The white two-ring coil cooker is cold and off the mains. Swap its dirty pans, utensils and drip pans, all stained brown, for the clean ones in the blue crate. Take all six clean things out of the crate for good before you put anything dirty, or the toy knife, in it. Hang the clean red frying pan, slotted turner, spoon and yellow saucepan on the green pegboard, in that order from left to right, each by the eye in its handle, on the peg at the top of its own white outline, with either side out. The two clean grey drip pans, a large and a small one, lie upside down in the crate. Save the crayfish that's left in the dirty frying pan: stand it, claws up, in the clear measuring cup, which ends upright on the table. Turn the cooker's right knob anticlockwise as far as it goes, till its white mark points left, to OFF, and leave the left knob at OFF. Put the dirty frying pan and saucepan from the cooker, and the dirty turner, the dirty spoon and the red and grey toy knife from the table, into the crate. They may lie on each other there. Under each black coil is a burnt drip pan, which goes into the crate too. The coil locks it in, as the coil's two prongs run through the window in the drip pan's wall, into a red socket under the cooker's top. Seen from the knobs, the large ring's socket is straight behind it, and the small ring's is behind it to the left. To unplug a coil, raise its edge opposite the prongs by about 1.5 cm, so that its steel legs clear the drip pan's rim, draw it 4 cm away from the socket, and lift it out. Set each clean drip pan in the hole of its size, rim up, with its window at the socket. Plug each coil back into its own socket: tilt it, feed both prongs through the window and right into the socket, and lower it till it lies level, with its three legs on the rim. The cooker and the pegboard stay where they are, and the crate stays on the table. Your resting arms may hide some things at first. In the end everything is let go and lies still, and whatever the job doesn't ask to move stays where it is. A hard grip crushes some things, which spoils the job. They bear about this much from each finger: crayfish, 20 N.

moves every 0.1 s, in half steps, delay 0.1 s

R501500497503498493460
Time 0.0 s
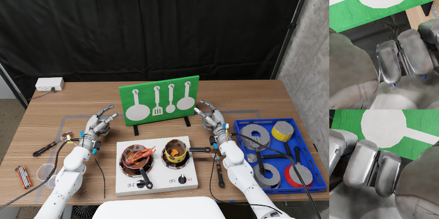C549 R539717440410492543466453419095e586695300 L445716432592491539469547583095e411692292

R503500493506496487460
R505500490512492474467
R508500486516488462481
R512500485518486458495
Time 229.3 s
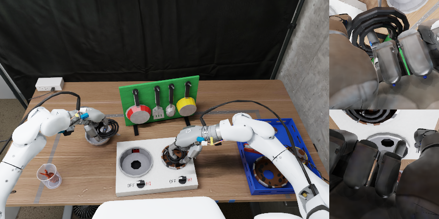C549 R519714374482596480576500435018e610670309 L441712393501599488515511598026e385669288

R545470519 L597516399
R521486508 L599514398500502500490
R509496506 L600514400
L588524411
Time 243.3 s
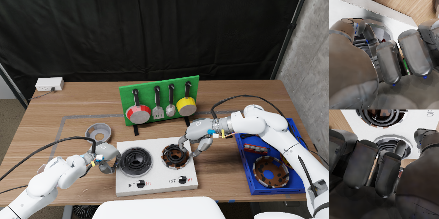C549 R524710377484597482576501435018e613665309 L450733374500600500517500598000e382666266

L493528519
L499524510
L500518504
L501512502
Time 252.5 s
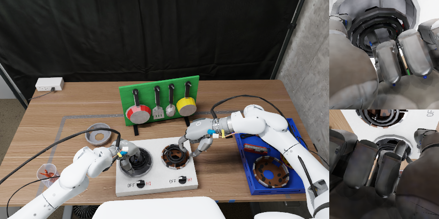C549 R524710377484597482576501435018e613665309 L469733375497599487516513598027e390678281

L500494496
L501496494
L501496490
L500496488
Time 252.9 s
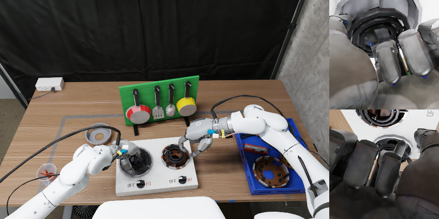C549 R524710377484597482576501435018e613665309 L469733373497599486516515598027e390678281

L500496493
L500496493
L501494490
L500494493
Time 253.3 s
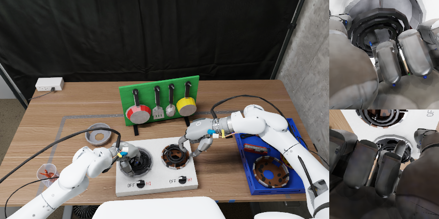C549 R524710377484597482576501435018e613665309 L469733370497599485516516598027e390678280

L500492496
L501488497
L500488500
L502488499
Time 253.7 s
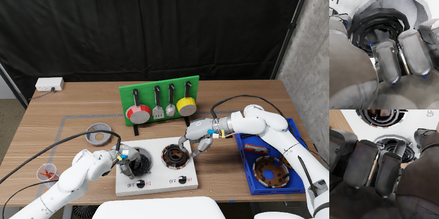C549 R524710377484597482576501435018e613665309 L470733367496599484516516597027e389677278

L501488497
L501488497
L499488498
L501488497
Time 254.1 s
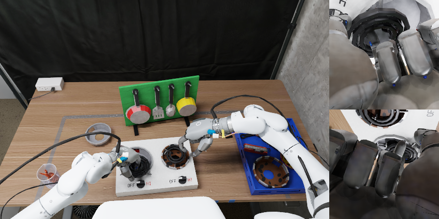C549 R524710377484597482576501435018e613665309 L470733365496599484516516597027e389677276

L502488499
L500490504
L499490510
L500490512
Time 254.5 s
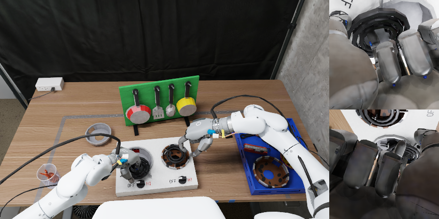C549 R524710377484597482576501435018e613665309 L470733364496599484516516597027e388676275

L500490512
L499490510
L500492507
L500494504
hold
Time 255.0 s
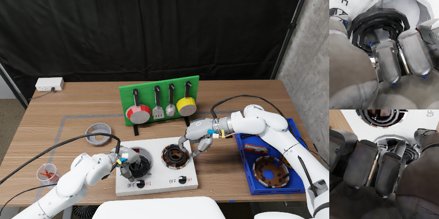C549 R524710377484597482576501435018e613665309 L470732365497599486516515598027e388676276

hold
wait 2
R489510497500500500505 L500490500
R478522495500500500505 L500480500
R450542484498498501500 L500458500
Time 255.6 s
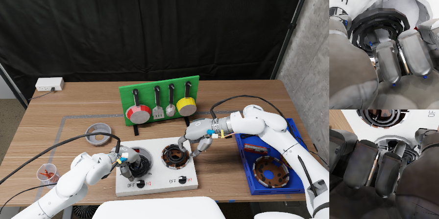C549 R523712377484597483575501434022e611668310 L470730365497599486516515598027e388676276

R431560480497496502500 L500442500
R419566473495494503500 L490442514
R420566475495496503500 L479448527
R441548481 L453466553500500504490
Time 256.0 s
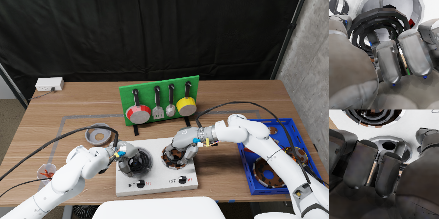C549 R509725374484597481577501436022e605674311 L469720366497599485516515598027e386673279

R459534483497496502500 L434482572501498506490
R480516494 L418484584501496506490
R492506498 L417480585
L418472584502498499490
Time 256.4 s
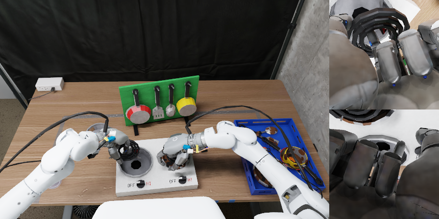C549 R504729372483597480578500437022e601678312 L456716380494599485516516597027e385669285

L421466578502498496490
L439472557
L457478541503496498490
L481488519
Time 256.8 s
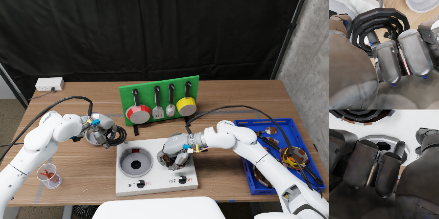C549 R504729372483596480578500437022e601678312 L444711391496599486516515598027e383665289

L490496506
hold
hold
hold
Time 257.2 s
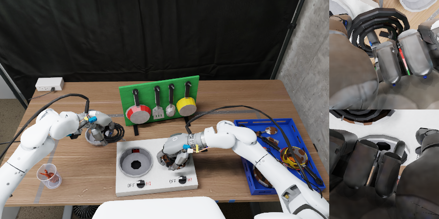C549 R504729372483596480578500437022e601679312 L443711392497599486515514598027e383665289

hold
R488502500
R477504500
R453510504
R437514504
R428518502
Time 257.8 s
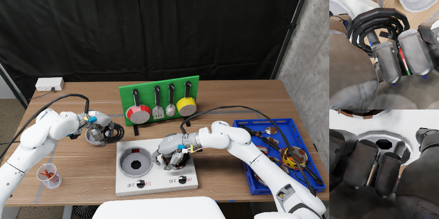C549 R495731373483597480578500437022e596681314 L443711392497599486515514598027e383665289

R430522501
R448528497
R464532492
R484530493
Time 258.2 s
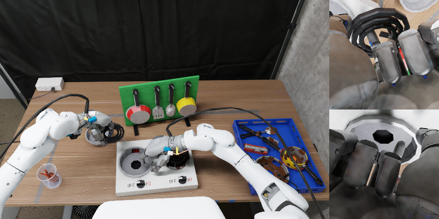C549 R485736373483597481578501437022e589684316 L443711392497599486515514598027e383665289

R492524491
R499514494
R500506496
hold
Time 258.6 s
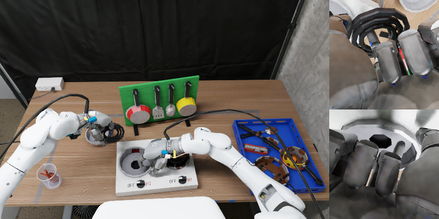C549 R484739372483597480578500437022e588686316 L443711392497599486515514598027e383665289

hold
R499504498
R501506497
R501508497
R502510499
R502510499
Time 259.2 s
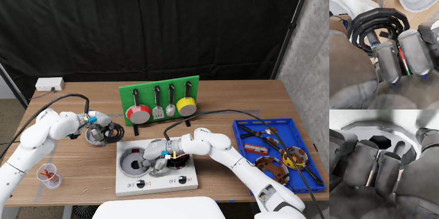C549 R484740372483597480578501437022e588686316 L443711392497599486515514598027e383665289

R501508497
R499504498499502498477
R499504498499502498477
R501502497
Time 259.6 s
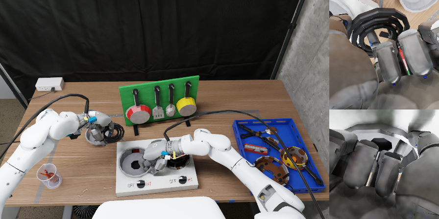C549 R484741373484597480577500437005e588686316 L443711392497599486515514598027e383665289

hold
R500500500
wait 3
R500496500
R500492500
R504490502
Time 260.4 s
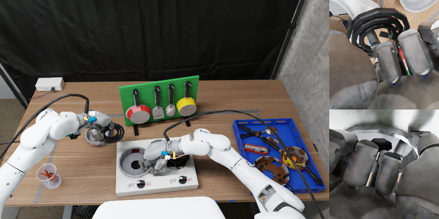C549 R484741373484597480577499436005e588686316 L443711392497599486515514598027e383665289

R507488503
R505490504
R505492504
R502494503
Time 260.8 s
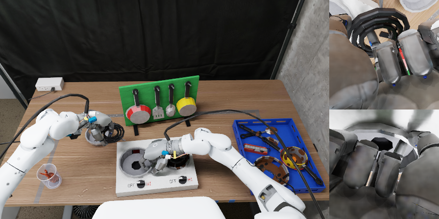C549 R485740372484597479577499437004e588686316 L443711392497599486515514598027e383665289

R500494504
R500494504
R500494504
R500496504
R499496503
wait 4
R499502503508502497498
R499506503514504496498
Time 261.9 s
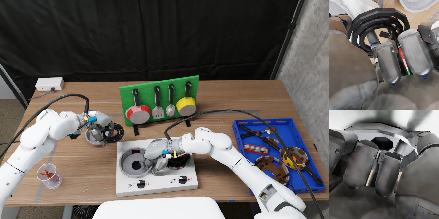C549 R485740373485597482578500437004e589686315 L443711392497599486515514598027e383665289

R498506501511504498498
R498506501
R498508501
R498508501
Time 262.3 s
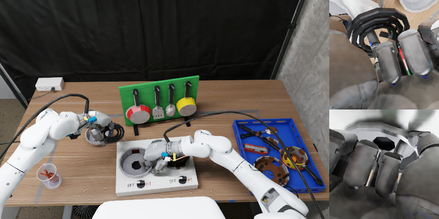C549 R485740373486598486577502436004e590686313 L443711392497599486515514598027e383665289

R500508500
R500508500
R500508500
R500508500
R500508500
R500508500
R500508500
R500508500
R500504500
R500498500
R500492500
R500486500
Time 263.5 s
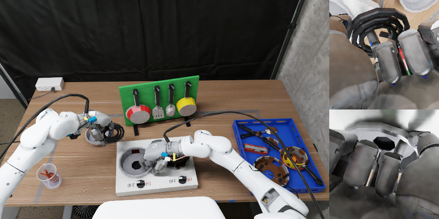C549 R485739373486598486576502436004e590686313 L443711392497599486515514598027e383665289

R502490499
hold
R501504497
R501504497
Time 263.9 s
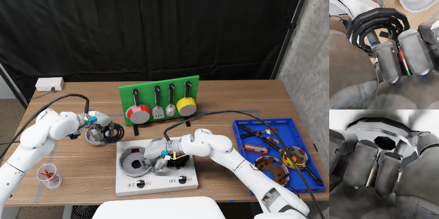C549 R485738373486598487576502435004e591686313 L443711392497599486515514598027e383665289

R501504497
R501504497
R501504497
R501502497
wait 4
R499504498504504500498
R498506501509508499498
R497508499508508502498
R497510499508506502498
R499508498
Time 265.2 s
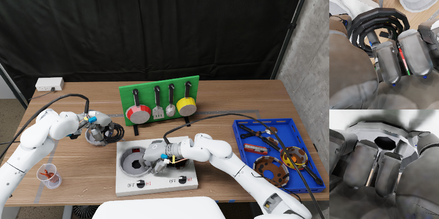C549 R485741373486599494573506432004e591688310 L443711392497599486515514598027e383665289

hold
R500496504
R500496504
R500496504
R499496503
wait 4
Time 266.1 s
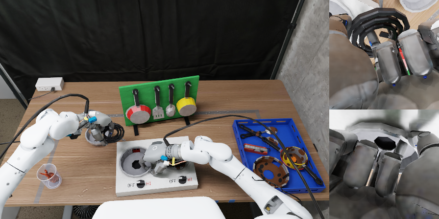C549 R484740373485599494573507432004e592688308 L443711392497599486515514598027e383665289

R500502500
R500504500
R503504501
R502504499
R502504499500500500518
R500504500500500500518
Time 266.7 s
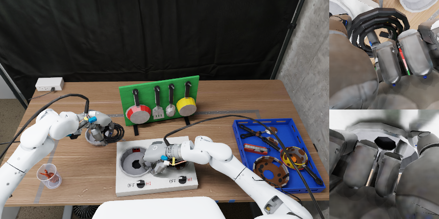C549 R484740373485599494573507432007e592688308 L443711392497599486515514598027e383665289

R502504499499500498511
R502504499
hold
hold
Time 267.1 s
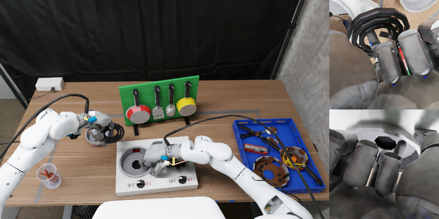C549 R484741373486599494573506432018e592688308 L443711392497599486515514598026e383665289

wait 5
R502490499 L514508489
R502478499 L526514477
R517462501 L557524448
R532454501 L576532429498500501490
R554460499 L595528407498500497490
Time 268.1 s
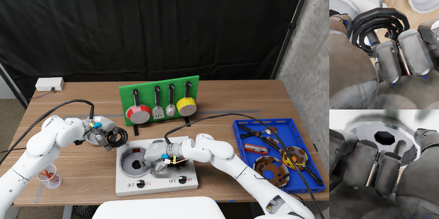C549 R487735372485599493573506432018e595686307 L451715384496599487513514598026e384668285

R568470492 L600520400499500494490
R580474492 L586520408500500493490
R582470496 L574524418499500491490
R588454509 L547542447499500494490
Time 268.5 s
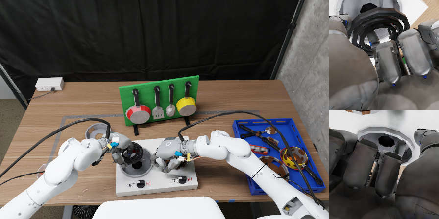C549 R501728370485599493573506432018e605679304 L467718368500599488512512599026e386673278

R594440521 L526558470
R594430533 L509558485
R593430539 L504554491
R571444534 L502536496
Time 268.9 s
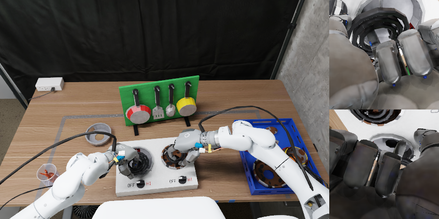C549 R518715374484598492573506432018e613670303 L470728365501599488513512598026e387675273

R549462526 L501522494
R524482511 L503510498
R511494507 L503504498
hold
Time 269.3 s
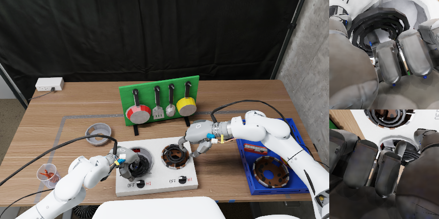C549 R524711377485599493573506432018e616665303 L470731364501599487512513598026e388676273

hold
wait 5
L499504503499502498490
L499508506
L493508511
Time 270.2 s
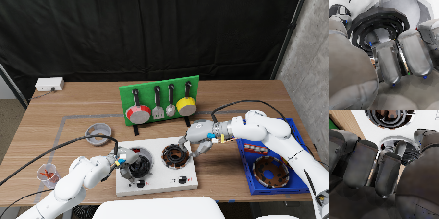C549 R525710377486599494573506432018e616665303 L470732365502599486514513598026e388676273

L495504515
L497504511502500499490
L499504513
L497506511503500501490
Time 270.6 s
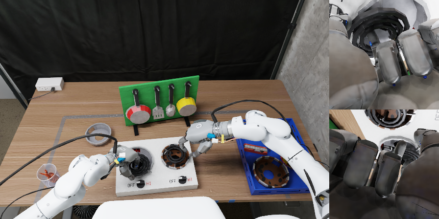C549 R525710377486599494573506432018e616665303 L470733367502599487514512598026e388677274

L497504511
L499504510
L497504514
L497504511
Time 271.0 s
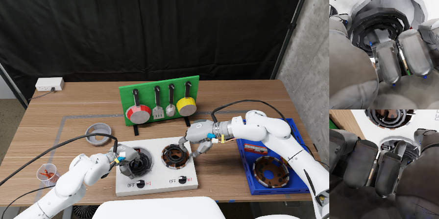C549 R525710377486599494573506432018e616665303 L470733369502599489514511598026e389677275

L497504511503500501490
L499504513
L499504510
L499504513
